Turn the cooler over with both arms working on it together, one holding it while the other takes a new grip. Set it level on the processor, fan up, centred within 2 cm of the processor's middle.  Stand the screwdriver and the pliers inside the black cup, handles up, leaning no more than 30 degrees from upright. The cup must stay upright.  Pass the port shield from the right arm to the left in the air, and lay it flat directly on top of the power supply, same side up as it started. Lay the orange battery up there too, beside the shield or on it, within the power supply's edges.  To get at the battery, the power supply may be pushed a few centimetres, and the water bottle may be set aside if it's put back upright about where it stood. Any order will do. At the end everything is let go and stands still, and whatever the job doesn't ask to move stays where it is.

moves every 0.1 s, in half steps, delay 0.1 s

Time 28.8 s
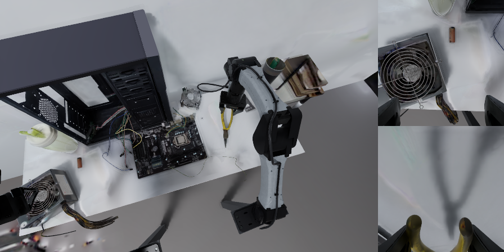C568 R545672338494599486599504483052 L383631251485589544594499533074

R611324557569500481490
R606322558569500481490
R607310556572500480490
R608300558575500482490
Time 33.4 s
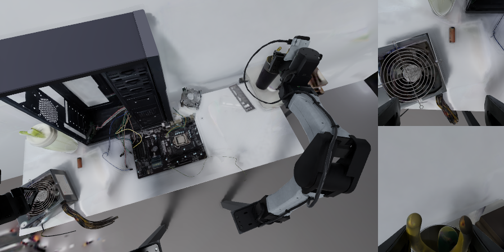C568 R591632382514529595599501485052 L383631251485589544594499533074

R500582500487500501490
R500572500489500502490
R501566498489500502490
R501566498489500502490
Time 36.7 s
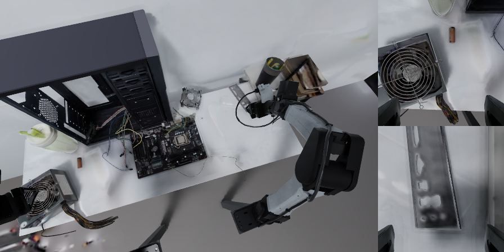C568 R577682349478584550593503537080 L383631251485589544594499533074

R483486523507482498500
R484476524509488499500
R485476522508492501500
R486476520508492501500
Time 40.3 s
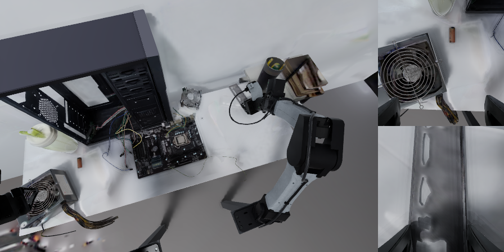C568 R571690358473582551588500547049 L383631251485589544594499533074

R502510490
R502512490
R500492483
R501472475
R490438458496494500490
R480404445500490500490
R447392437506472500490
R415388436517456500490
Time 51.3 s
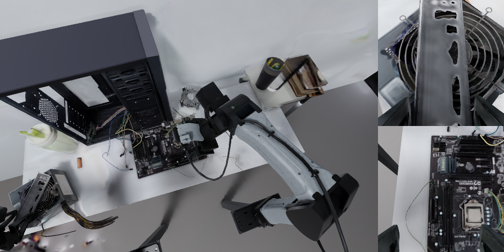C568 R499643290445581482469500595072 L361664236508574566599502487064

L501512496
L501506498
hold
hold
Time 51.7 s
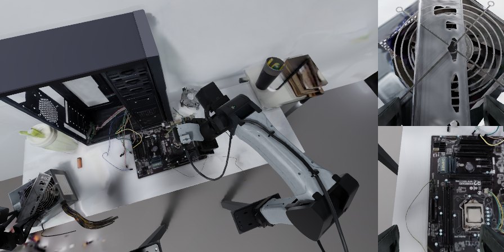C568 R499643290445581482469500595072 L361666236509574566599500487072

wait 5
L501478498
L501456498
L516432515499486504500
L522414532498472510500
L554420550499456508500
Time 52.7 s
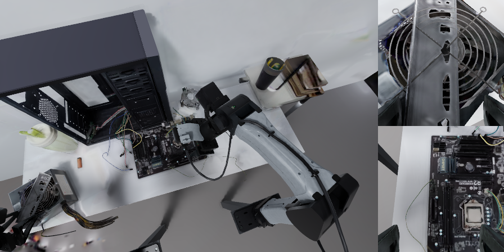C568 R499643290445581482469500595072 L363663236509574566600496491072

L578438566500448504500
L592464567500440494494
L593480559499432485494
L585488558499426485494
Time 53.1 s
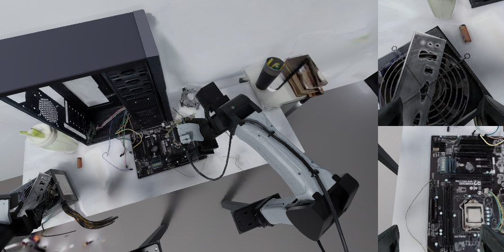C568 R499643290445581482469500595072 L374655247488573567599505512068

L579494558499422487500
L565520565498418489494
L550542572499414491495
L512578569498420493492
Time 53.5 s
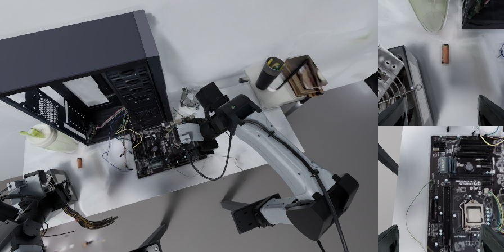C568 R499643290445581482469500595072 L390657262473574562592502539061

L480600563498428495494
L458610544495444496493
L456600532494462500500
L461566524499476504500
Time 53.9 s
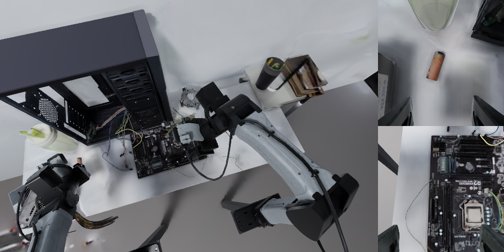C568 R499643290445581482469500595072 L390674275460576552578498562051

L469542520498486506500
L481512516502492507500
L486492514502496507500
L488478515503496508500
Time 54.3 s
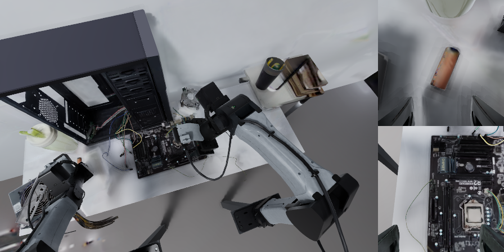C568 R499643290445581482469500595072 L386685276458578547574499567050

L489478513503498508500
L489478513503498508500
L489478513503498510500
L491478514503498508500
L491480514503498508500
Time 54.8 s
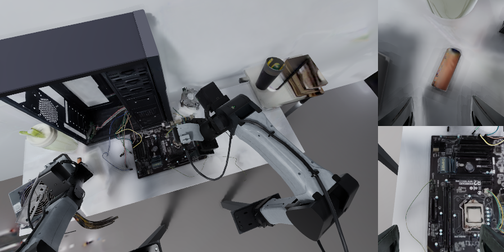C568 R499643290445581482469500595072 L386685276457577547573500568050

L492482510504498506500
L496488505
L499492504
L499494504
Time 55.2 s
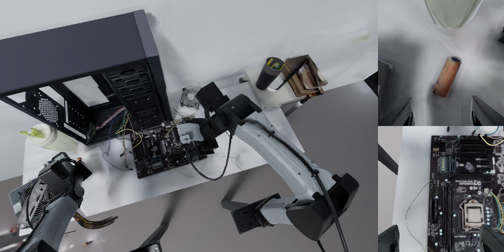C568 R499643290445581482469500595072 L385683277455576547573501569050

L499494502
L499496502
L500496500
L500496500
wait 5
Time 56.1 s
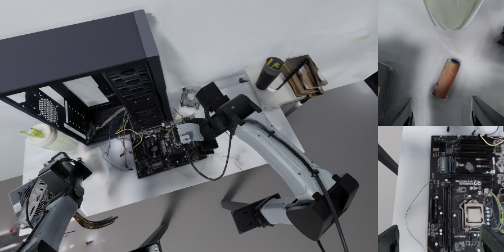C568 R499643290445581482469500595072 L385683278454575547573501569050

hold
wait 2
L494516511
L487530523
L483546528497502497500
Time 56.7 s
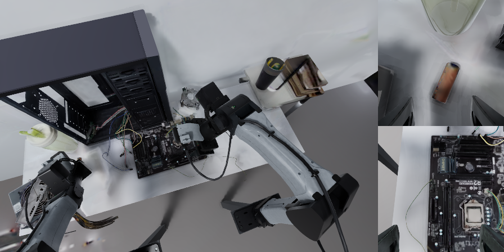C568 R499643290445581482469500595072 L384681279453573549573500569050

L484564526494502493500
L490562515494502493500
L495554507493502495500
L500542500493502495500
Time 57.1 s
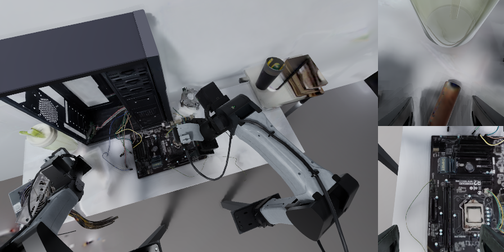C568 R499643290445581482469500595072 L381687283453573549573500569050

L501532498495502496500
L501526498495502496500
L503526497495502496500
L503528497495502496500
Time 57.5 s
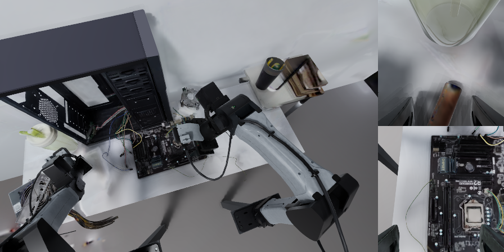C568 R499643290445581482469500595072 L380688284453573549573500569050

L503528497493502495500
L503522497495502496460
L503512499497502497460
L506512496497502497478
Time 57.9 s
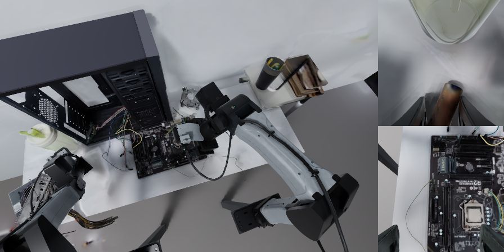C568 R499643290445581482469500595072 L380690284454574549573500569023

L506512496496502499492
L506512496496500499492
L506512496497500497492
L504512495
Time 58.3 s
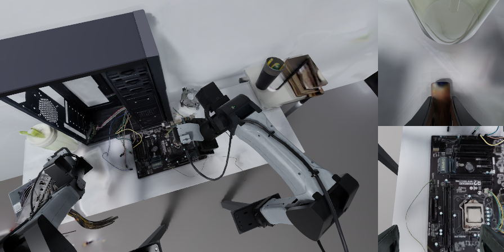C568 R499643290445581482469500595072 L380690284454574549573500568016

L504510495
L505510493
L505510493
L506510496
L506510496
L504510495
L504510495
L505490491
L508468490
L511432489
L508398490
L497352503510500508490
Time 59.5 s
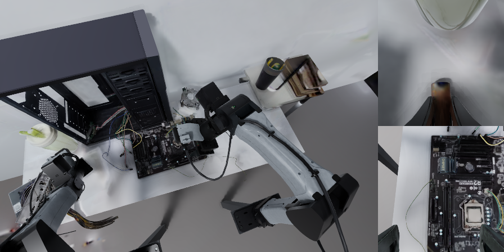C568 R499643290445581482469500595072 L383689280459580543573501568016

L483304521518498515490
L457288505524498520490
L441302475524498520490
L423360426520500516490
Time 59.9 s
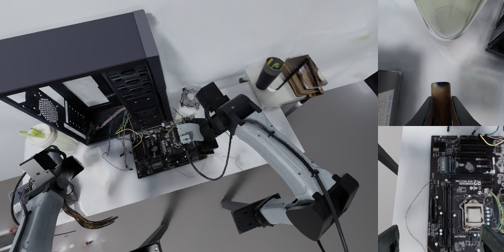C568 R499643290445581482469500595072 L383670278460581542573500568016

L411404397515500516490
L415430391513504516490
L430444396510510514490
L453466420508512514490
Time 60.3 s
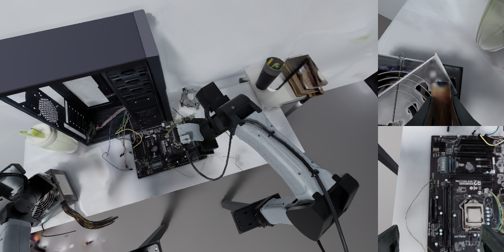C568 R499643290445581482469500595072 L370660262456579543569499572016

L466482442508514514490
L487498473508512514490
L495510490506510511490
L503514497505506508490
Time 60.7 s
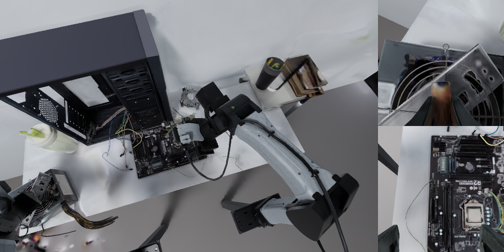C568 R499643290445581482469500595072 L362661251456577547572499570016

L501514496503504508490
L498510495502502505490
L498504495502500505490
L496496494502500507490
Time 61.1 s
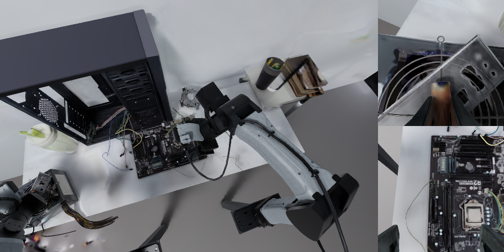C568 R499643290445581482469500595072 L363666251457576548573498568016

L496490494503500508490
L496488494503500508490
L496488494502498507490
L496488494502498507516
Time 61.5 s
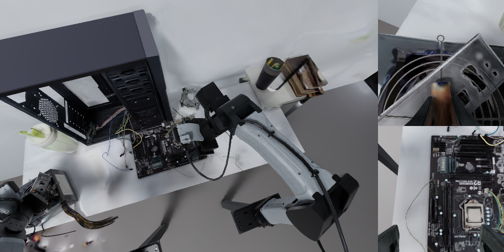C568 R499643290445581482469500595072 L363666251457576549574498568016

L496488494502498507516
L498488493502498505512
L498490493
L498490493
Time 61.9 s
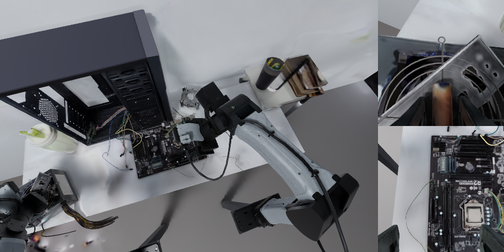C568 R499643290445581482469500595072 L363666251456575549573499568031

L499490497
L498490499
L497490501
L497492501
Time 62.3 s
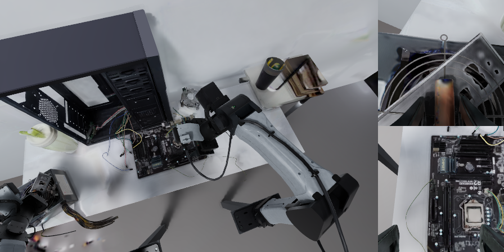C568 R499643290445581482469500595072 L363666250455575549573499568031

L497494501
L497496501
L497496501
L497496501
L497496501
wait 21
R501508520501502498500 L500480500
R504518540501506498500 L502458501
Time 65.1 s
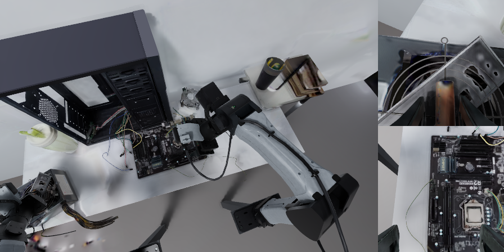C568 R499643290445581482469500595072 L363665250455574549573499568031

R509532576501512496506 L525426503496508499511
R510540604504516495506 L548406508494514498511
R510544632508518495507 L586408516491526496525
R512548644511520494505 L617416525487534495520
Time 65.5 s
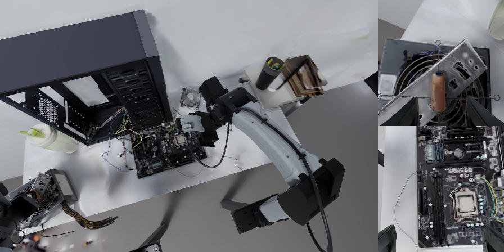C568 R501650301446583483477505597078 L368653249459577548575499566046

R513552651511522494507 L631432526483540494528
R515554651511522494505 L629436526483540494519
R515554651509524493507 L609446522485534494522
R515554651509524493506 L595456519487530495513
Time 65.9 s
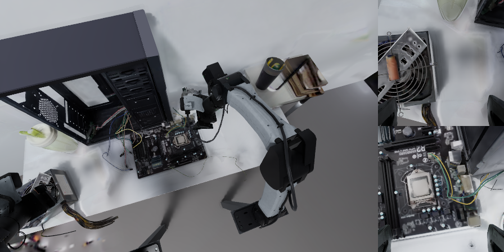C568 R504660324448585492490503599087 L390639252473584548587500549082

R515552647509524493507 L572472514489522496513
R515552641507524492505 L556482511491518496507
R514542615505520491500 L530494505493510497500
R513534590505518493500 L516502504494504498500
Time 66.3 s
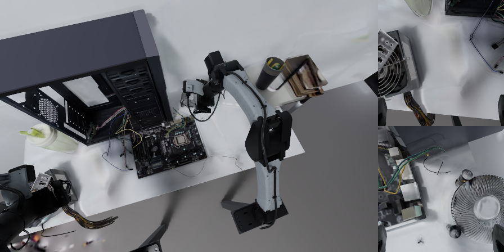C568 R506669347450587501502500600094 L402632254480586547592500538098

R509524567504514495500 L508508501
R506518558504512495500 L508510501
R505512538503508497500 L508510501
R503510525503504497500 L508510501
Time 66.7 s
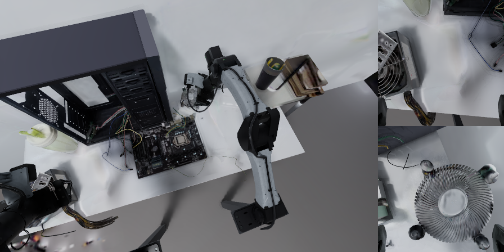C568 R507673357452588504509500600095 L403632255480586546593501537098

R503504514 L506508502
R501502513 L504508501
R502504511 L502506501
R503506510 L500506500
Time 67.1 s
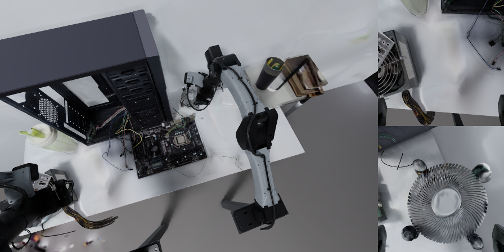C568 R508673358453588505510500600095 L404632255481587546593501536098

R503506508 L500506500
R502504505 L499506502
R501502503 L499506502
L500504500
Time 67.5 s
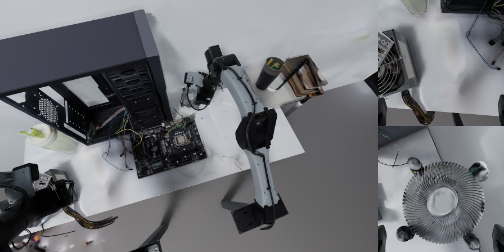C568 R508674359453588505510499600095 L404632255481587546593501536098

hold
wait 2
R500504500499508497500
R497506501497516492500
R498508495492522486500
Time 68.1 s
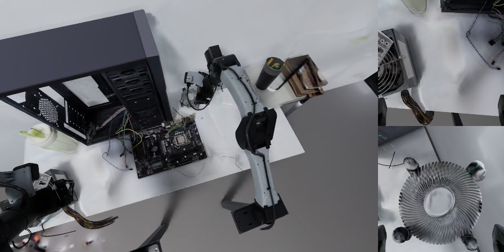C568 R508674360453588507511498599095 L404633255482587545593501537098

R497504497491526484500
R491502495494518489500
R484502496498508495500
R481514495
